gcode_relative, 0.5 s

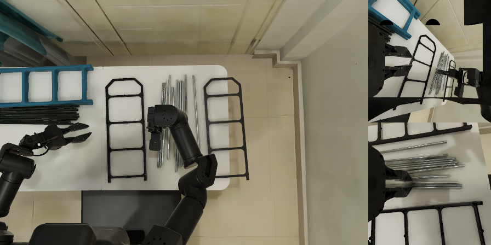R 428 -207 23, -1 -11 -99, 6 99 -11, 19. L 397 123 130, 27 -65 -71, -92 -38 0, 26. Camera 319 -307 1434, 9 0 -100, -1 -100 0

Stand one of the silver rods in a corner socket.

T1 G91 G1 X4.0 Y1.7 Z1.0 A0.4 B-0.4 C-0.1 S18.4
T2 G91 G1 X0.0 Y0.0 Z0.0 A0.0 B0.0 C0.0 S27.3
